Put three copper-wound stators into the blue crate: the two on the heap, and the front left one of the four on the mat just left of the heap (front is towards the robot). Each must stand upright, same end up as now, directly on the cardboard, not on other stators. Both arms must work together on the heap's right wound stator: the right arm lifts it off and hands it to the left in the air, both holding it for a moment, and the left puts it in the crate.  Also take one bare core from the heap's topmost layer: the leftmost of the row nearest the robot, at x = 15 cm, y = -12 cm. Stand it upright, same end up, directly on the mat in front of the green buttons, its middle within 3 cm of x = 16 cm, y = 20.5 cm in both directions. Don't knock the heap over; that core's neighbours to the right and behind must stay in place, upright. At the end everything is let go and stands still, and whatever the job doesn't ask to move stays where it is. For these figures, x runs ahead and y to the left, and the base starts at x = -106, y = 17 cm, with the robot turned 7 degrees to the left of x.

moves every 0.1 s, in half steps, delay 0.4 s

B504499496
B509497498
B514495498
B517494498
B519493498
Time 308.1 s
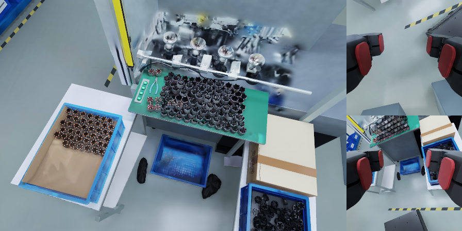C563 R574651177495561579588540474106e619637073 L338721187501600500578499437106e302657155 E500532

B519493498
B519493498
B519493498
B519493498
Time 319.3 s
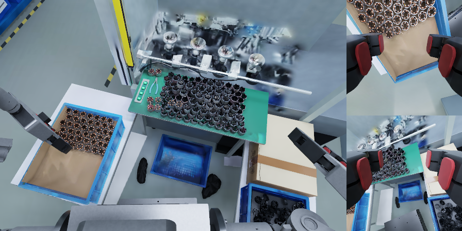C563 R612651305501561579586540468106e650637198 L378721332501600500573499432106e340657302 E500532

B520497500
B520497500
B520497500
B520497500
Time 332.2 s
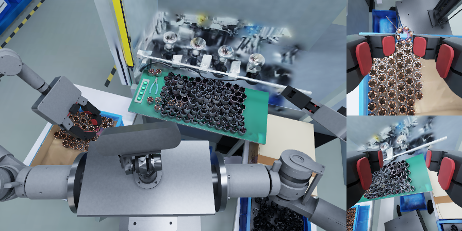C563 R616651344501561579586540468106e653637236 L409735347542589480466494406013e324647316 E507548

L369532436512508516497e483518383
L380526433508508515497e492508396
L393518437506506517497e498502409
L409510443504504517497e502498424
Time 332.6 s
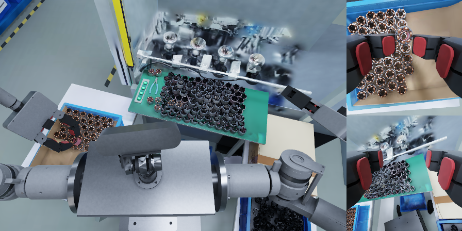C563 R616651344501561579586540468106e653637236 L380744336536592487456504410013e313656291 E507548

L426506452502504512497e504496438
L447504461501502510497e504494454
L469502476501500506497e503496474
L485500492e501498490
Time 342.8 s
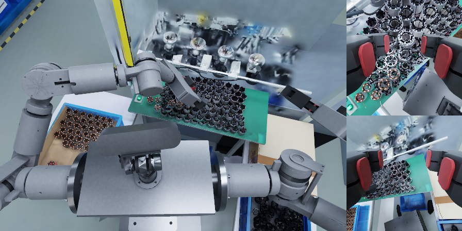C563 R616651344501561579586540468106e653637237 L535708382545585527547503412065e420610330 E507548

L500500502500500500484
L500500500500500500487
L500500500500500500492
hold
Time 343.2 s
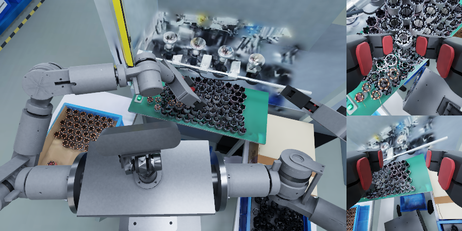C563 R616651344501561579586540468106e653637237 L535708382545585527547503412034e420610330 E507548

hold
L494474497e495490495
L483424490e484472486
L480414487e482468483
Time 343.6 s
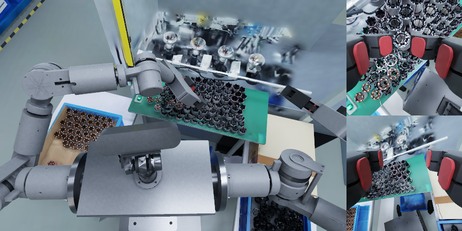C563 R616651344501561579586540468106e653637237 L535708382545585527547503412009e420609330 E507548

L489452494e489482490
L496490497
hold
hold
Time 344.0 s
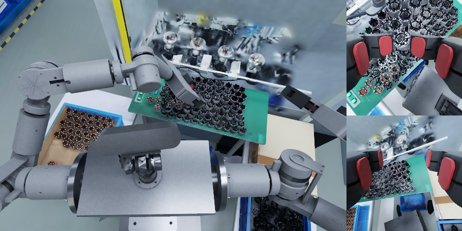C563 R616651344501561579586540468106e653637237 L532699381545585527547503412009e419607328 E507548

hold
hold
L492504501e493500505
L469512506498500502497e471506520
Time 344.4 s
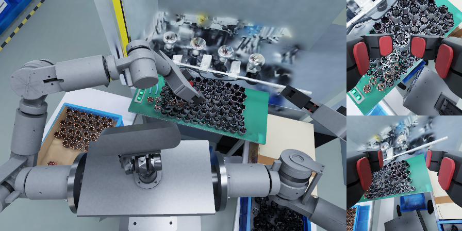C563 R616651344501561579586540468106e653637237 L532695380545585527547503412009e417605327 E507548

L438526510494500503497e444516539
L409538514492502503497e416526553
L387550515490502503497e391542562
L372556519492500501497e372560561
L362562517494500499497e357576553
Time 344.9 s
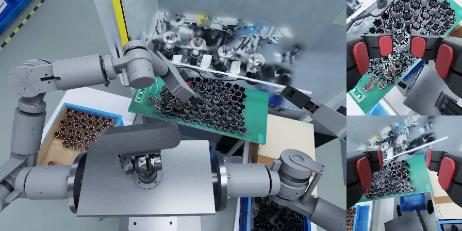C563 R616651344501561579586540468106e653637237 L527698381545586526546502411009e412607330 E507548

L360564519e352592536
L360566519502498498497e354600518
L365564516506496497497e359604499
L373558513508494497497e370598480
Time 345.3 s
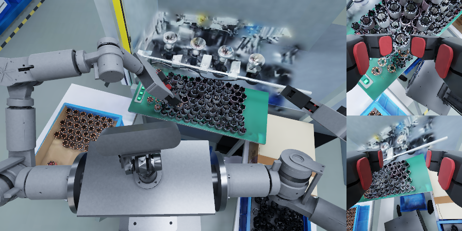C563 R616651344501561579586540468106e653637237 L503708383544588520545498411009e390616341 E507548

L386550511508492497497e390586467
L402538507508492499497e410570461
L427528504506494501497e436550467
L457516502e463530477
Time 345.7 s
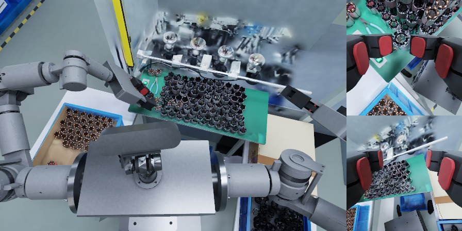C563 R616651344501561579586540468106e653637237 L475722386545587522546499411009e361636344 E507548

L484504500e483512490
L496500499
hold
hold
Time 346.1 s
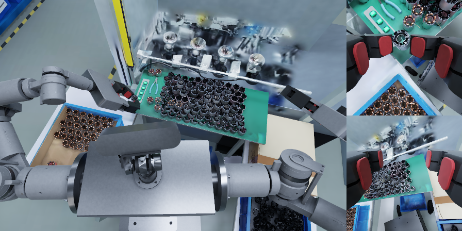C563 R615651344501561579586540468106e653637237 L457729387543585528551503414009e345649338 E507548

hold
L499522504502500500497e496516497
L501566504e494540497
L504578499e495544495
L503542496e496524497
L500508500
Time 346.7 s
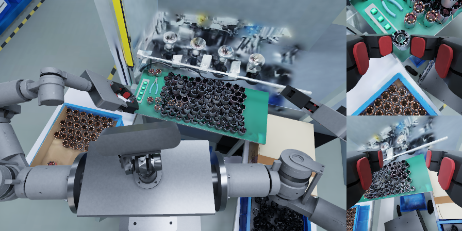C563 R615651344501561579586540468106e653637237 L456730387544585529551503414009e343651337 E507548

hold
hold
hold
L502498500500500498540
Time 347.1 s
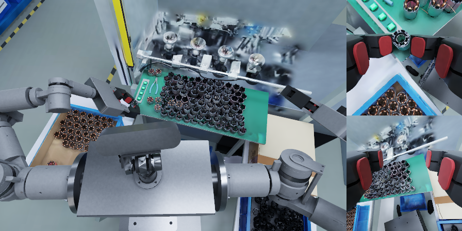C563 R615651344501561579586540468106e653637237 L456741387543585529551504414009e343657337 E507548

L500498500500500500540
L500498500500500500540
L500500500500500500540
L500500500500500500540
L500500500500500500527
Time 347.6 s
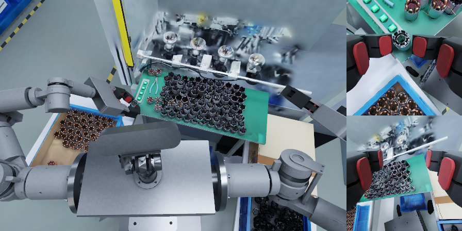C563 R615651344501561579586540468106e653637237 L456740388544585529551504414032e342657337 E507548

L500500500500500500511
hold
hold
hold
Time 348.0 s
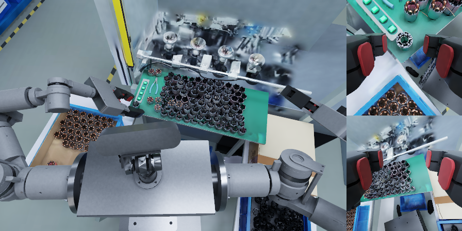C563 R615651344501561579586540468106e653637237 L456740388544585530551504414100e342657337 E507548

L500474502e502484502
L500426502e505456505
L502414500e506450503
L502454498e504472501
L501490496
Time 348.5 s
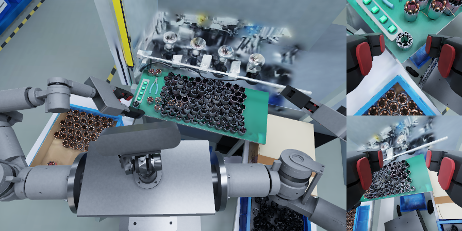C563 R615651344501561579586540468106e653637237 L456740387544585529551503414106e343656337 E507548

hold
hold
hold
L504500501e504496503
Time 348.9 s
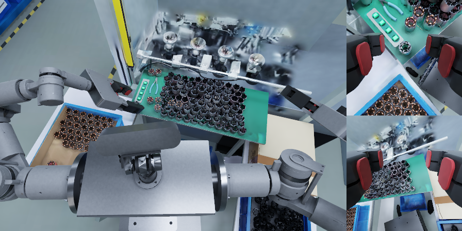C563 R615651344501561579586540468106e653637237 L457728388544585530551504414106e343649337 E507548

L517502496495508503500e520486513
L533500492493516507500e541470524
L550496487493522509500e562454531
L563490482493526509500e576444531
L575480480493528509500e591434527
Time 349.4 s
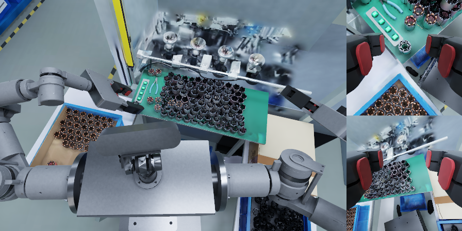C563 R615651344500561579586540468106e653637237 L457728388544585529550503413106e345648338 E507548

L583470481493530507500e602428520
L589462482497530506500e606428511
L593456485500526502500e603434500
L590454488502524500500e596442491
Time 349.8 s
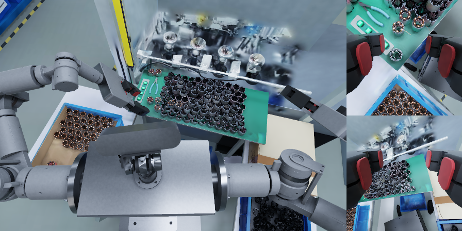C563 R615651344500561579586540468106e653637237 L467727385541589517535501406106e358639344 E507548

L580456493504520499500e583452487
L564464493504514499500e562464486
L539478497502508498500e538480491
L514492498e515492496
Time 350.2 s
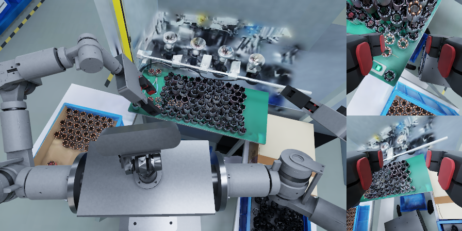C563 R615651344500561579586540468106e653637237 L486720382541591507515501401106e378625346 E507548

hold
hold
hold
hold
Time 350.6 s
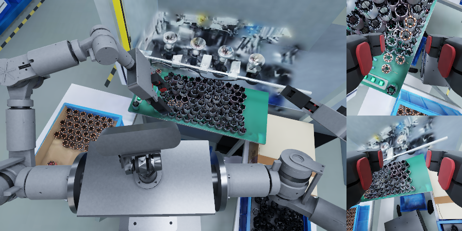C563 R616651344501561579586540468106e653637237 L497713381542590505506503400106e390619344 E507548

L512522502e512508504
L534566503e527528512
L538576499e530534514
L521542497e517518506
L504510499
hold
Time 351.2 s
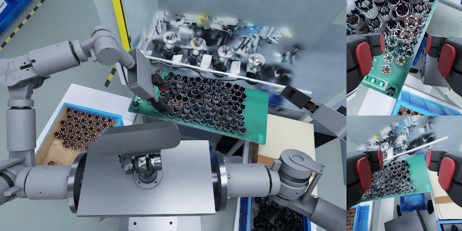C563 R616651344500561579586540468106e653637237 L499717382543590505506503400106e391619344 E507548

hold
hold
hold
L500498500500500500492
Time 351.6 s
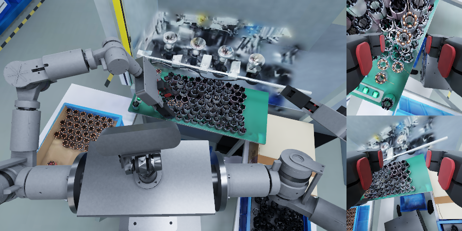C563 R616651344500561579586540468106e653637237 L502725381542591505506503400106e394623346 E507548

L502498500500500500492
L500500500500500500484
L500500500500500500484
L500498502500500500484
L500498500500500500484
L500500500500500500484
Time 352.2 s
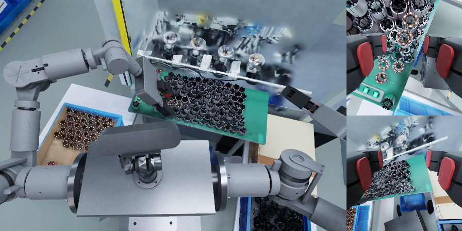C563 R616651344500561579586540468106e653637237 L502725381542590505506503400090e394623346 E507548

L500500500500500500484
L500500500500500500484
L500500500500500500484
L500500500500500500488
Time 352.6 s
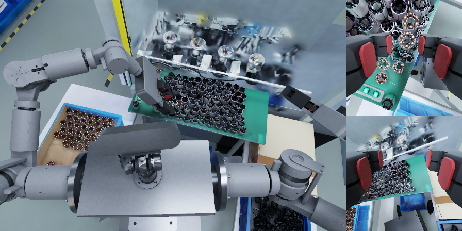C563 R616651344500561579586540468106e653637237 L503724381543590505506503400051e394623346 E507548

L500500500500500500491
hold
hold
hold
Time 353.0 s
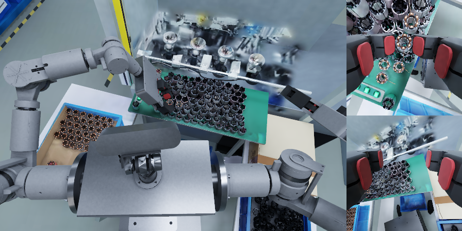C563 R616651344500561579586540468106e653637237 L502724381543590505506503400017e394623346 E507548

L496476501e499490496
L486432500e496472487
L484422498e494468485
L492458499e497482492
L496490497
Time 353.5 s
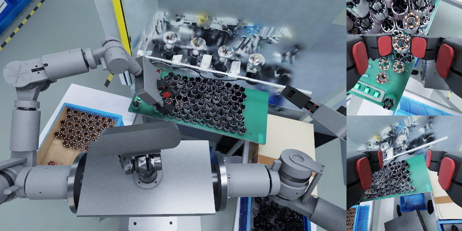C563 R616651344500561579586540468106e653637237 L502724381542590505506503400006e394623345 E507548

hold
hold
hold
hold
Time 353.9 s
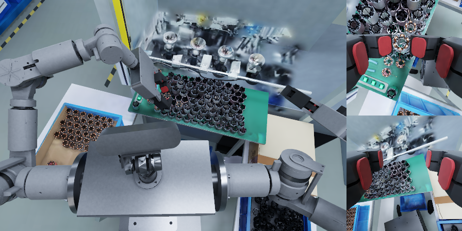C563 R616651344500561579586540468106e653637237 L500713381543590506507503400006e393618343 E507548

L496500499e498502502
L484502498498504500497e483506504
L464504495498508498497e464514509
L445508492497512495497e442524512
L429510490495514495497e426534512
L413514488495516493497e414544508
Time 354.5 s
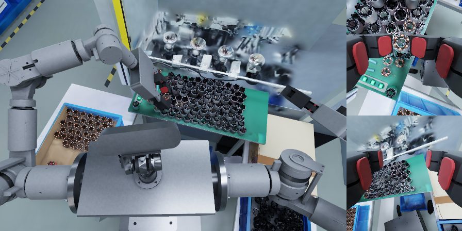C563 R616651344500561579586540468106e653637237 L499713381543590505506503400006e392619344 E507548

L398520482495520491497e399554502
L384526478497520492497e388562493
L373532470497520492497e384568480
L361538465499522490497e380574463
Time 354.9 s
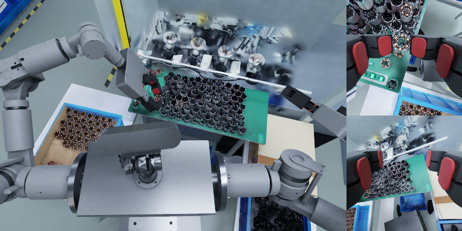C563 R616651344501561579586540468106e653637237 L487715379546589498496500400006e379625345 E507548

L352544458503522490497e376576447
L346550447505520493497e381574427
L343554436505518495497e389570412
L341558426506518497497e399564397
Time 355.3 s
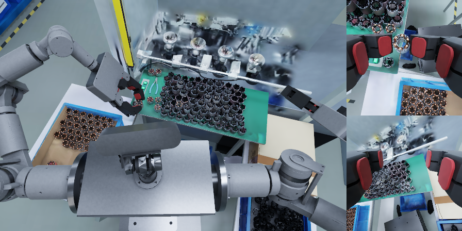C563 R616651344501561579586540468106e653637236 L463720374550586489480499402006e356637342 E507548

L342558414508518499497e409554385
L346556404506516503497e422542376
L353552397505516505497e438528375
L361546392505516507497e451516374
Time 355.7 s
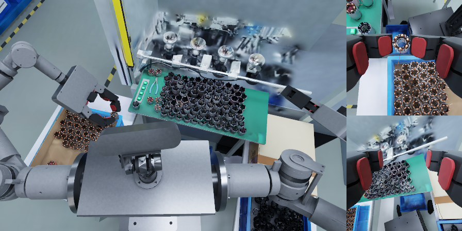C563 R616651344501561579586540468106e653637236 L431731362552584484466504406006e332652327 E507548

L374538390505514509497e464506378
L388530392503514510497e475498388
L399522397500514512497e485490403
L415516410499512510497e491488418
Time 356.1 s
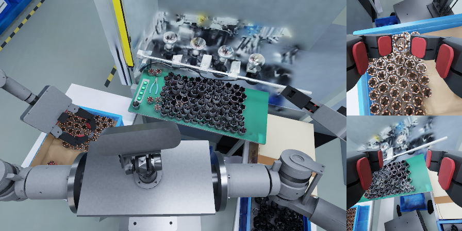C563 R616651344501561579586540468106e653637236 L399742342548586482454508412006e317660302 E507548

L435510427499508508497e497488431
L453504445499506506497e499490449
L472502468e500494472
L490500486e499498490
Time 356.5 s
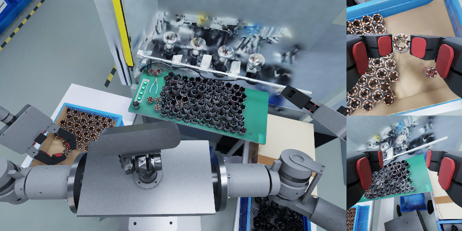C563 R616651344501561579586540468106e653637237 L377748320540589479444505417006e312660280 E507548

hold
hold
hold
hold
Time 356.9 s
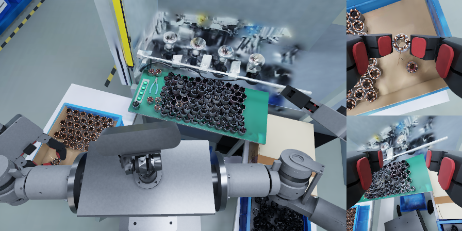C563 R615651344501561579586540468106e653637237 L368749310536591477441503419006e311658271 E507548

L501522504e500500502
L503574506e500496502
L502612500e500494502
L497596494e500496500
L497544494e500498502
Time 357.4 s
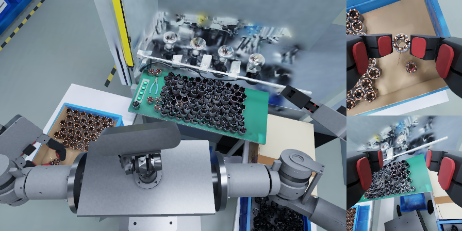C563 R615651344501561579586540468106e653637237 L368750310536591477441503419006e311658270 E507548

L498510500
hold
hold
hold
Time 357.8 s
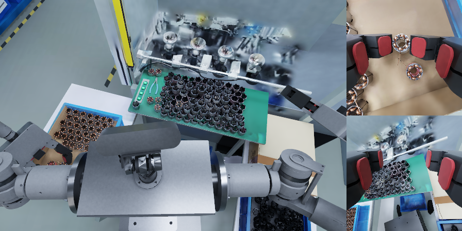C563 R615651344501561579586540468106e653637237 L368767309536591477441503420006e311657270 E507548

L500498500500500502540
L500498500500500502540
L500498500500500500540
L500500500500500500540
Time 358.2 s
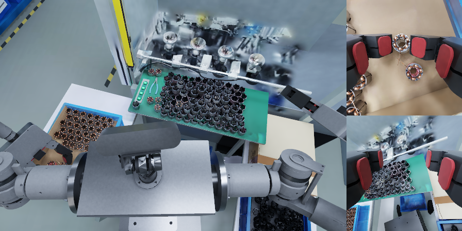C563 R615651344501561579586540468106e653637237 L368768309536591477441503420006e311657270 E507548

L500500500500500500540
L500498500500500500526
L500498498500500500512
hold
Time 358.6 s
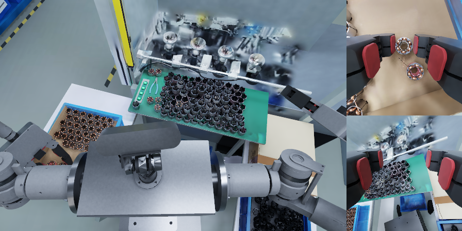C563 R615651344501561579586540468106e653637237 L368768310535591477441503419069e311657270 E507548

hold
hold
L501476504e500502502
L505422507e500504502
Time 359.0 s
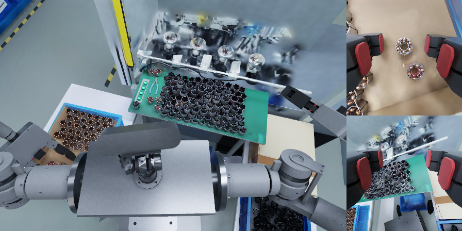C563 R615651344501561579586540468106e653637237 L368768310535591477441503420106e311657270 E507548

L502382502e500506502
L499402496e500504502
L499456496e500502500
L498490498
hold
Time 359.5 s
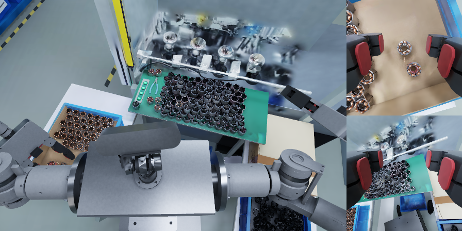C563 R615651344501561579586540468106e653637237 L368758310535591477441503419106e311658271 E507548

hold
hold
Re498496500
R496496497497504504500e493486495
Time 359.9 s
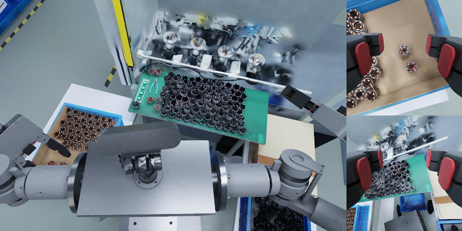C563 R616651344501561579586540468106e653637236 L368749310535591477441503420106e311658271 E507548

R494494497493506507500e485468492
R490490497490510511500e479452491
R486486498488514514500e471438492
R481482503484516516500e462422497
R477480509482518516500e455408506
R469480518482520516500e447400517
R460482529480522515500e437392530
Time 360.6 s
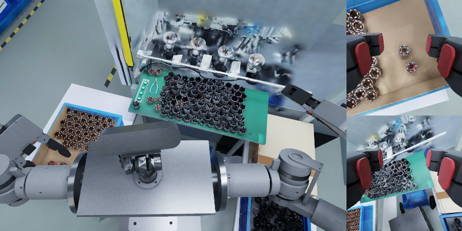C563 R614650343501565576581544461106e650630235 L368749310535591477441503420106e311658271 E507548

R452484542478524513500e429386549
R442490553478524513500e424388568
R430500565478522511500e418396586
R419516574476522511500e411406605
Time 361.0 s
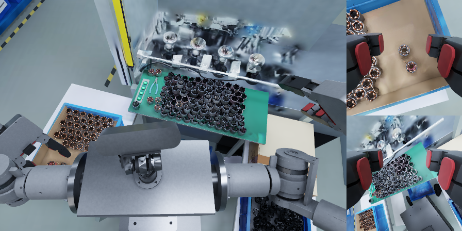C563 R609645346503575567569547445106e640612238 L368749310535591477441503420106e311658271 E507548

R406532580477520509500e406420622
R396550585475518509500e403438634
R386570583475516509500e400458644
R379592576475516507500e401480646
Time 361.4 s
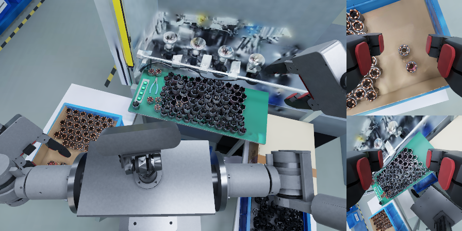C563 R596644358505584554554543427106e624590253 L368749310535591477441503420106e311658271 E507548

R370608565475514507500e404500644
R366620550475510509500e407520637
R366626534475508509500e410536625
R370630519475508509500e414548615
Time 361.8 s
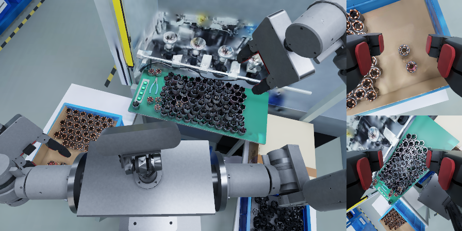C563 R573655376505592538540533415106e604578280 L368749310535591477441503420106e311658271 E507548

R375628501475508509500e420556600
R383622488477508507500e428560583
R394610477479506507500e438558568
R411592474483506506500e451552552
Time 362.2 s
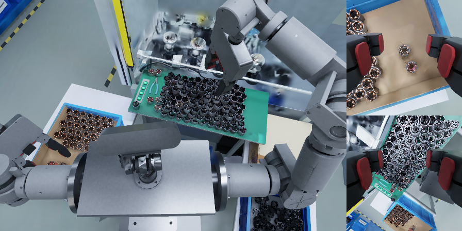C563 R546679386502598520532519407106e585582307 L368749310535591477441503420106e311658271 E507548

R429572474485504506500e463544537
R447554477489502505500e472534526
R470532486494502501500e484518514
R489512494e493508505
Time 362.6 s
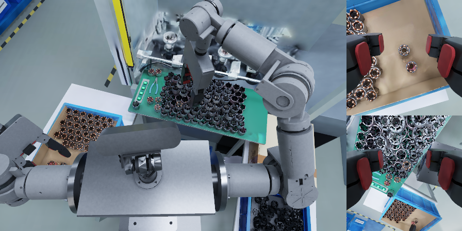C563 R522703383496600505526506404106e571594324 L368749310535591477441503420106e311658271 E507548

hold
hold
hold
hold
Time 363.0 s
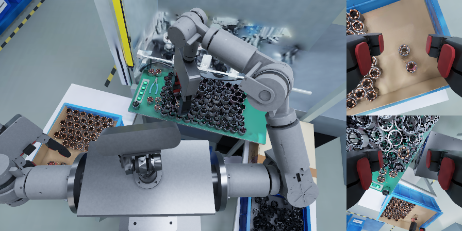C563 R513712379494600498524500403106e566600329 L368749310535591477441503420106e311658271 E507548

R497526504e503502505
R491574505e502512514
R492586501500502500500e502514516
R494546499e503506508
R498510500
hold
